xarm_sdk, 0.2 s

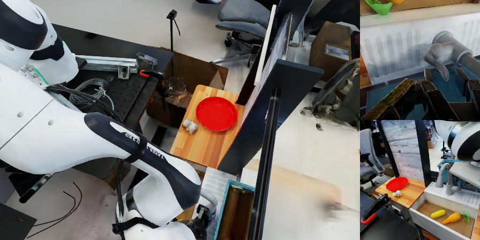R 667 -280 209, 26 37 -89, -2 92 38, 38. Camera 625 -376 914, -20 50 -84, 93 37 0
arm.set_servo_cartesian([667.1, -280.1, 209.1, 156.9, 14.2, 175.3])
arm.set_gripper_position(369)

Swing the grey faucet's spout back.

arm.set_servo_cartesian([634.4, -304.3, 265.3, 158.6, 17.3, 177.3])
arm.set_gripper_position(366)
